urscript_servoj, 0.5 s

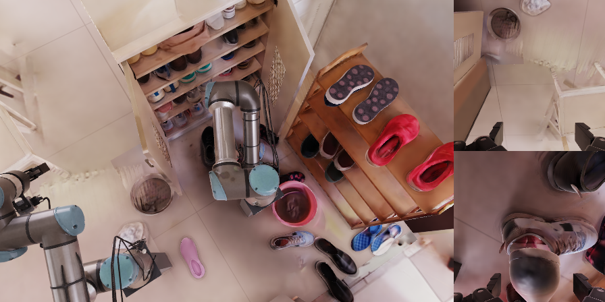R joints 62 8 130 -228 -116 115, 215 -401 176, -20 -40 -90, 63 -75 20, 87. L joints 71 -125 111 -103 -82 -15, 379 356 986, 47 -1 -88, 2 100 0, 87. Camera -148 -45 1979, 25 -16 -95, -53 -85 0
servoj([1.0855, 0.1338, 2.2649, -3.9782, -2.0333, 2.0074]) # right
rq_move(3) # right
servoj([1.2424, -2.1869, 1.9438, -1.7944, -1.4292, -0.2677]) # left
rq_move(2) # left

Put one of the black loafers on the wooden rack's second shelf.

servoj([1.0619, 0.1723, 2.2574, -4.0406, -2.0296, 1.9810]) # right
rq_move(1) # right
